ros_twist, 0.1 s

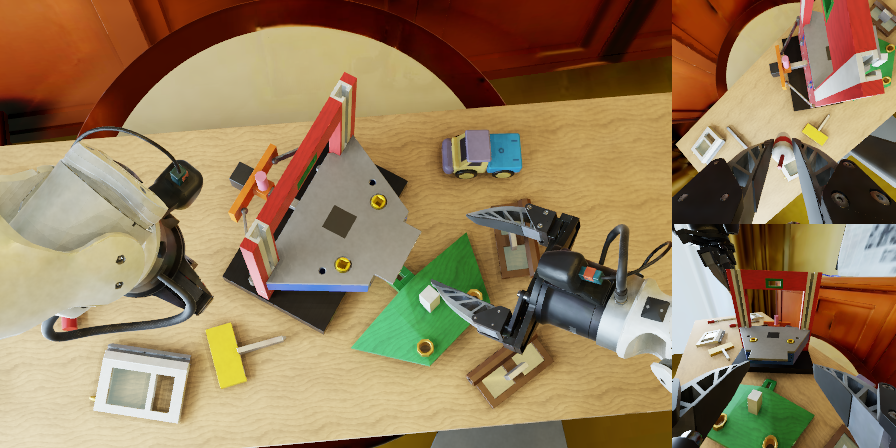R 326 -146 183, 53 79 -33, 83 -56 0, 78. L 338 153 259, 18 -6 -98, -71 -70 -8, 22. Camera 110 14 1064, 29 -4 -96, -12 -99 0

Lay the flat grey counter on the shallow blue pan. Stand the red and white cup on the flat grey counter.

right_twist: {linear: {x: 0.023, y: -0.033, z: 0.020}, angular: {x: -0.08, y: -0.02, z: -0.03}}
right_gripper: {position: 0.077}
left_twist: {linear: {x: -0.040, y: -0.139, z: 0.202}, angular: {x: -0.13, y: -0.42, z: -0.59}}
left_gripper: {position: 0.000}
